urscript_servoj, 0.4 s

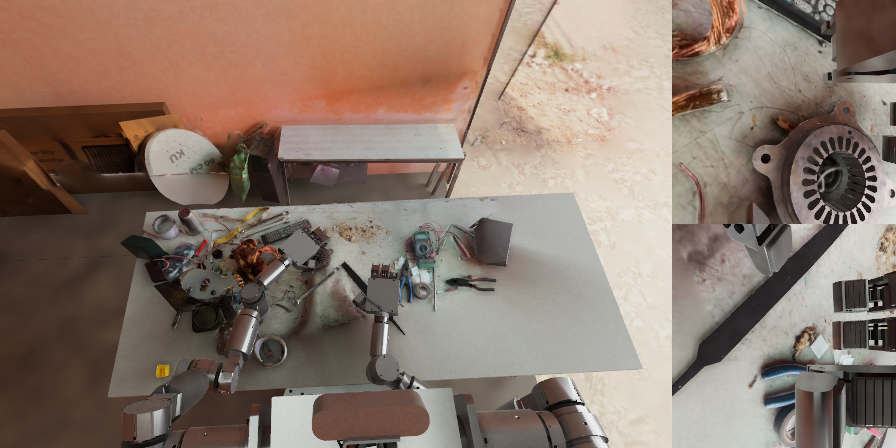R joints -113 121 -152 84 60 65 72, 423 -96 83, 21 6 -98, -76 64 -12, 43, tips -59 -64 138, -68 -114 135, -44 -132 134, -6 -90 64. L joints -111 -92 -81 48 -102 -33 -58, 576 118 26, -10 1 -100, 95 -29 -10, 112, tips -60 55 144, -86 178 129, -66 207 125, -11 105 32. Camera 32 41 1298, 47 -1 -88, -5 -100 -1
servoj([-1.9635, 2.1107, -2.6506, 1.4627, 1.0527, 1.1379, 1.2599]) # right
rq_move(167) # right
set_thumb([-0.059, -0.064, 0.138]) # right
set_index([-0.068, -0.114, 0.135]) # right
set_middle([-0.044, -0.132, 0.134]) # right
set_ring([-0.006, -0.090, 0.064]) # right
servoj([-1.9404, -1.6120, -1.4099, 0.8454, -1.7801, -0.5771, -1.0164]) # left
rq_move(34) # left
set_thumb([-0.060, 0.055, 0.144]) # left
set_index([-0.086, 0.178, 0.129]) # left
set_middle([-0.066, 0.207, 0.125]) # left
set_ring([-0.011, 0.105, 0.032]) # left

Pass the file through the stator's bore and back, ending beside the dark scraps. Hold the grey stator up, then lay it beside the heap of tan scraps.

servoj([-1.9611, 2.1148, -2.6490, 1.4617, 1.0508, 1.1417, 1.2602]) # right
rq_move(163) # right
set_index([-0.068, -0.113, 0.135]) # right
set_middle([-0.044, -0.131, 0.133]) # right
servoj([-1.9440, -1.5609, -1.3370, 0.9650, -1.6922, -0.5333, -1.2124]) # left
rq_move(29) # left
